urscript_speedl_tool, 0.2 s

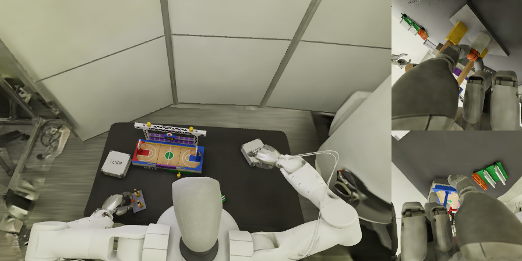R 325 1101 530, -23 91 34, 53 41 -74, 34, tips -51 -69 198, -47 -110 198, -28 -73 99, -8 -77 94, 10 -84 84. L -321 1275 358, 59 76 25, -38 -1 93, 16, tips -47 80 191, -46 105 190, -28 77 99, -7 79 94, 11 85 83. Camera 1320, 2 84 54, 100 -2 0

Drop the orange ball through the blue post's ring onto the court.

speedl(in_tool([0.000, 0.000, 0.000, 0.00, 0.00, 0.00]), a=5) # right
rq_move(160) # right
set_thumb([0.000, 0.000, 0.000]) # right
set_index([0.000, 0.000, 0.000]) # right
set_middle([0.000, 0.000, 0.000]) # right
set_ring([0.000, 0.000, 0.000]) # right
set_little([0.000, 0.000, 0.000]) # right
speedl(in_tool([-0.002, -0.001, 0.001, 0.00, 0.00, 0.00]), a=5) # left
rq_move(255) # left
set_thumb([0.000, 0.000, 0.000]) # left
set_index([0.000, 0.000, 0.000]) # left
set_middle([0.000, 0.000, 0.000]) # left
set_ring([0.000, 0.000, 0.000]) # left
set_little([0.000, 0.000, 0.000]) # left
